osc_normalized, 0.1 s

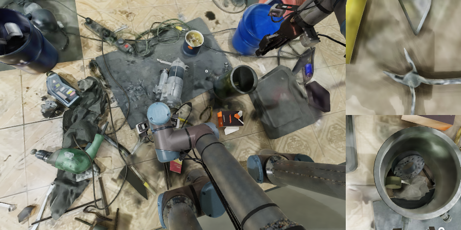R 513 -148 284, 0 14 -99, -1 99 14, 25. L 343 336 17, 0 0 -100, -92 39 0, 25. Camera 246 367 781, 17 -16 -97, -25 -96 11

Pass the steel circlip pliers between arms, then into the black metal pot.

[0.000, 0.000, 0.000, 0.000, 0.000, 0.000, 0.44, 0.000, 0.000, 0.000, 0.000, 0.000, 0.000, 0.48]
